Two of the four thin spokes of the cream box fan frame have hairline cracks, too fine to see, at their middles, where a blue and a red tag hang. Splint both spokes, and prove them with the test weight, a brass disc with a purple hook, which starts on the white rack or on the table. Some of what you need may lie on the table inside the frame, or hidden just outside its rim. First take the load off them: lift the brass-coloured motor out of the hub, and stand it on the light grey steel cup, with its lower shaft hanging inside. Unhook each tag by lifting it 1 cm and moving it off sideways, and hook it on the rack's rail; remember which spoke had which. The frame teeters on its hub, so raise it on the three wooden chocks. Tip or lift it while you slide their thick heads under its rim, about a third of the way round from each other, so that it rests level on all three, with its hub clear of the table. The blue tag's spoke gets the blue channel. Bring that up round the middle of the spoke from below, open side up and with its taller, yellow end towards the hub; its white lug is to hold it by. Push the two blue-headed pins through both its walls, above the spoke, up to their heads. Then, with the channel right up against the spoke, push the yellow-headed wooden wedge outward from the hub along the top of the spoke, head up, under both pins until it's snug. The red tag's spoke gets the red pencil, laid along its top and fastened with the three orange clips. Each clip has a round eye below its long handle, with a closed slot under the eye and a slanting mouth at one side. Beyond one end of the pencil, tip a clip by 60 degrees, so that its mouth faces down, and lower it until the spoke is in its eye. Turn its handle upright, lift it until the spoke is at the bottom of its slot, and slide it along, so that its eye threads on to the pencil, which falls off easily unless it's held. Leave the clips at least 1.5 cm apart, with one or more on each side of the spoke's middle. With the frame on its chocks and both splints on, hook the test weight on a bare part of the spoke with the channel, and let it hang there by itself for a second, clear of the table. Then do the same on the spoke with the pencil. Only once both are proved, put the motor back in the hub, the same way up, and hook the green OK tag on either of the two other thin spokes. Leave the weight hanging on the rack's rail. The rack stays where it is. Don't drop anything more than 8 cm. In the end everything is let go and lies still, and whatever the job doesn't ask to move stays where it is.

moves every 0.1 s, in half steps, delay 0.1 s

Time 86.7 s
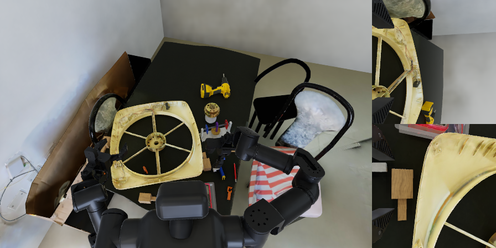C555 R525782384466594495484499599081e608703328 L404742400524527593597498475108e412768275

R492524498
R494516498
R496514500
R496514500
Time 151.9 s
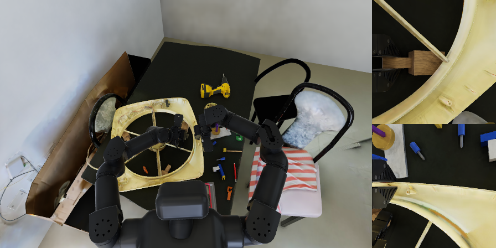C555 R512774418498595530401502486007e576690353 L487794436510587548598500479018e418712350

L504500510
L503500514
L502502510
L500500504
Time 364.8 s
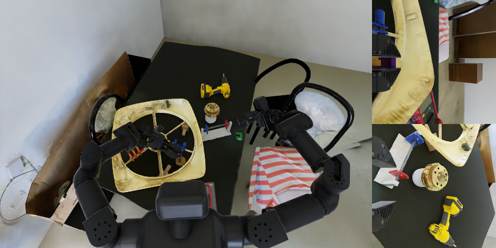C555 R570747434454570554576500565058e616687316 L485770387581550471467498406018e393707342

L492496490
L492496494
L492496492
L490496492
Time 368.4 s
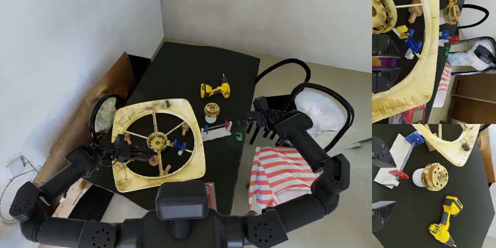C555 R570747434454570554576500565059e616687316 L445751381581551528533500405018e358699291

L456498492500478500490
L442498493502470500490
L450500496500476500490
L456498492500478500490
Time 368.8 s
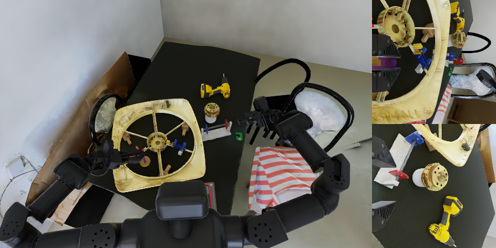C555 R570747434454570554576500565059e616687316 L436751380576551540547500412018e357701277

L442496493502470500490
L448500494500476500490e504490444
L466520492500486498490e503484472
L466544492500486500490
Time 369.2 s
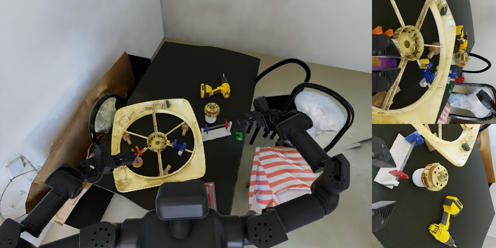C555 R570747434454570554576500565059e616687316 L426751380569550553561500421018e357701266

L472540493498490502490
L492536496
L502538500
L500546498
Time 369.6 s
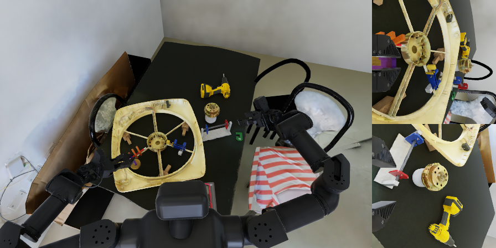C555 R570747434454570554576500565059e616687316 L423759379565550557565501424018e358701265

L498528496
L500522498
L500522500
L500522498
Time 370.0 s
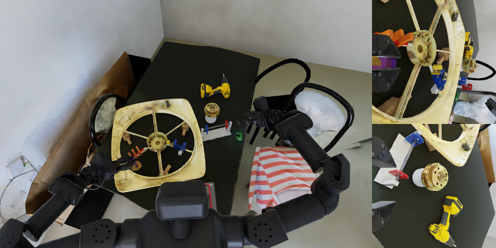C555 R570747434454570554576500565059e616687316 L422764379565550557565501424018e357701267

L500520498
L500518498
L500518498
L500518498
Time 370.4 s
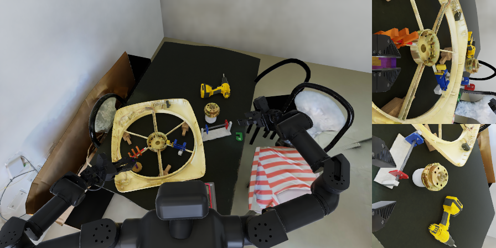C555 R570747434454570554576500565059e616687316 L422767379565550557565501424018e357701268

L502514498
L500510498
L500504500
hold
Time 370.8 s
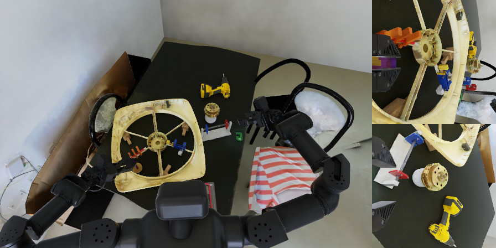C555 R570747434454570554576500565059e616687316 L422769379565550557565501424018e357702269

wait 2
L498502500
L496504502
L490504502
L488502499
L488502499
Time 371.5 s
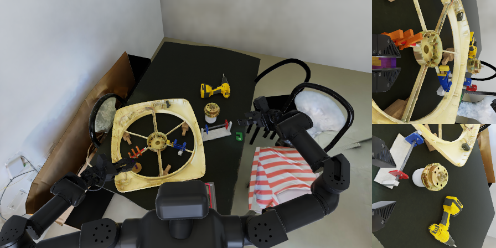C555 R570747434454570554576500565059e616687316 L421770379565551556565500424018e357702270

L488500499
L486500499
L486500501
L486500501
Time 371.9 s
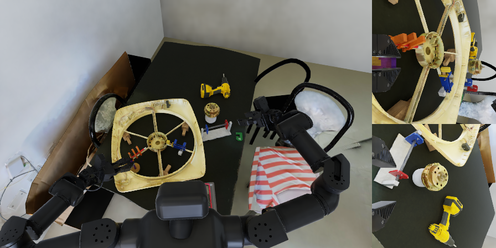C555 R570747434454570554576500565059e616687316 L419770379566551556565500424018e357702269

L486498501
L488498501
L486498503
L484498503
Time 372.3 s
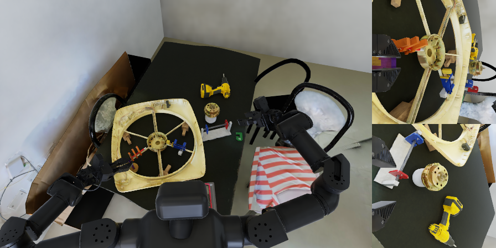C555 R570747434454570554576500565059e616687316 L416770379566551556565500424018e357702269

L488498503
L490498506
L488496509
L490498510
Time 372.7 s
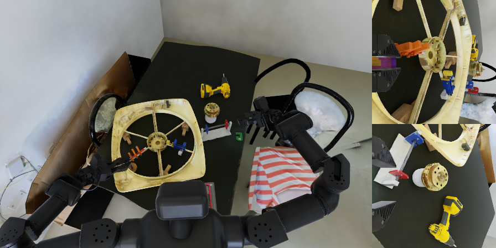C555 R570747434454570554576500565059e616687316 L414770380565551556565500424018e357702269

L492496510
L492496510
L494498510
L493498512
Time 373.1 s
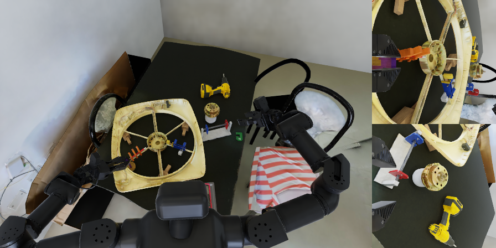C555 R570747434454570554576500565059e616687316 L412770381565551556565500424018e357702271

L491498512
L492498510
L492498510
L492498510
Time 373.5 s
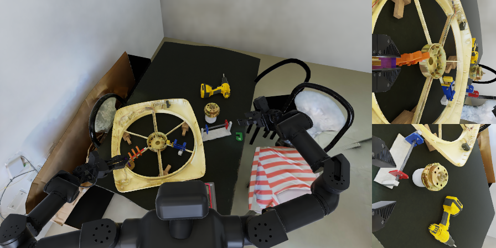C555 R570747434454570554576500565059e616687316 L411770383565551556565500424018e357702272

L494498510
L498498506
hold
hold
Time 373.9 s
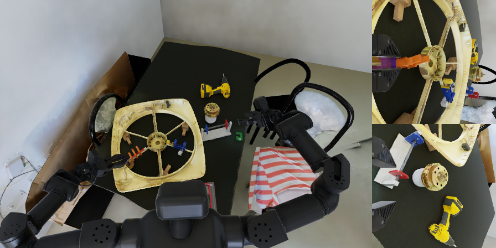C555 R570747434454570554576500565059e616687316 L409770385565551556565501424018e357702274

hold
L500500500
L500502500
L500508498
L500512498
L500514498
L500514498
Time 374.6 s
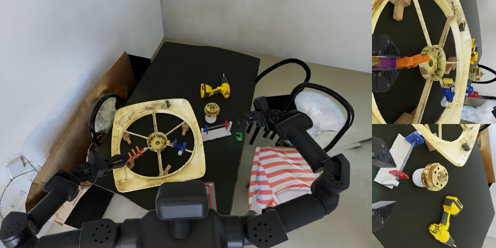C555 R570747434454570554576500565059e616687316 L410771385566550556565501424018e357702274

L500514498
L498514498
L498510498
L498506498
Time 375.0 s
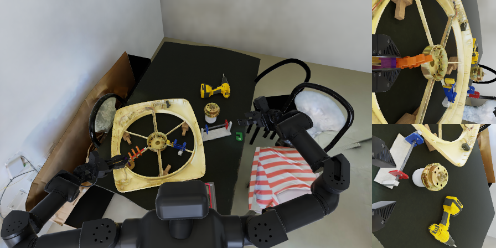C555 R570747434454570554576500565059e616687316 L410772385566550556565501424018e357702275

L498506498
L498506498
L498506498
L498506498
L498504498
L500504498
L500504500
L500500500
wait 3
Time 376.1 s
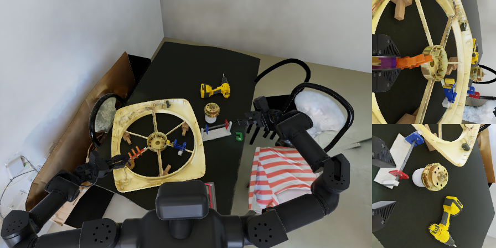C555 R570747434454570554576500565059e616687316 L410772385566550557565501424018e357702275

hold
L500502500500500500514
L500502500500500500513
L500502498500500500511
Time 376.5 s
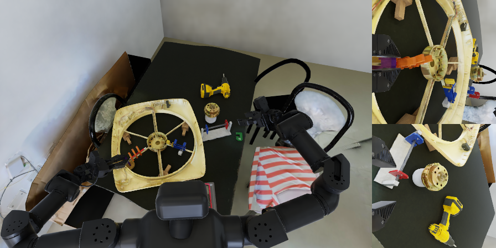C555 R570747434454570554576500565059e616687316 L410772385566550556565501424022e357702275

L500500500500500500505
hold
hold
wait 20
L500500500500500500471
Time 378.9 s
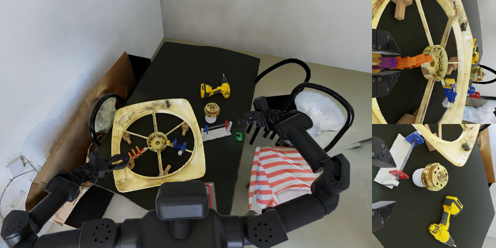C555 R570747434454570554576500565059e616687316 L410772385566550556565501424029e357702275

L500500500500500500471
L500500500500500500480
L500500500500500500483
L500500500500500500483
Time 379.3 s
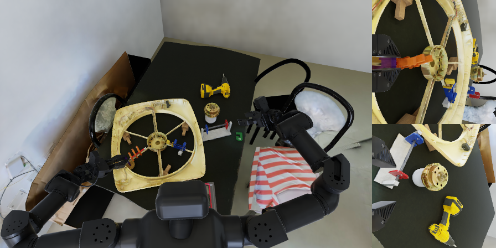C555 R570747434454570554576500565059e616687316 L410772385565550557565501424018e357702275

L500500500500500500483
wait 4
L500486500
L500472500
L500474502
L502482506
L502492502
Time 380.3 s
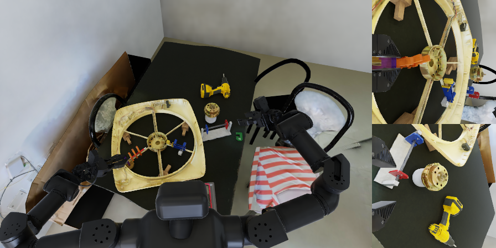C555 R570747434454570554576500565059e616687316 L410770385565551556565500424018e357702274

L502492502
L500492502
L500492502
L500492502
L500492504
L502492504
L502492504
L502492504
L502492504
L502492502
L500494502
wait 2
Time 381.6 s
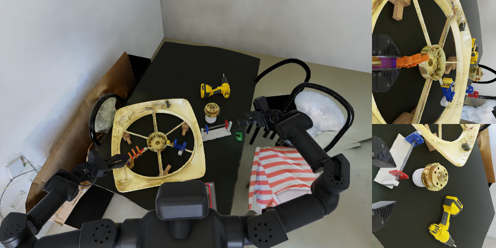C555 R570747434454570554576500565059e616687316 L410769385565550556565501424018e357702273

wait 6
L502500498
L504500496
L508500490
L511502488
L508504490
